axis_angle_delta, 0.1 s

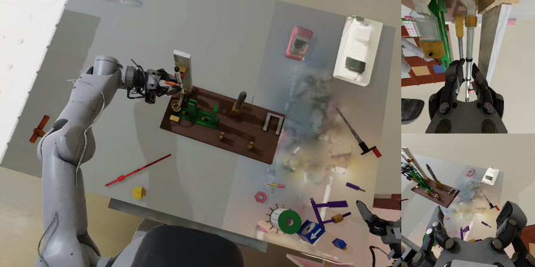R 353 -448 320, 89 37 -26, 38 -92 2, 121. L 574 173 149, 16 -97 -20, 99 17 0, 14. Camera 242 4 1031, 21 6 -98, 26 -97 0

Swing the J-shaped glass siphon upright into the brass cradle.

left position: 0.4 0.1 -0.7; rotation: 0.67 0.74 -0.02 1.4; gripper: 0.0
